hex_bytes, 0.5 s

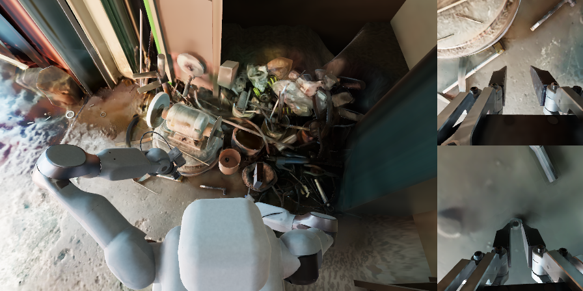R 120 1491 207, -1 100 0, 70 1 -72, 15. L -183 1234 374, 13 98 11, 67 0 -74, 29. Camera 1503, 2 92 40, 100 -2 0

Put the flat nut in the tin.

8567A059E7F97F5811FFF800800800800800800B3F
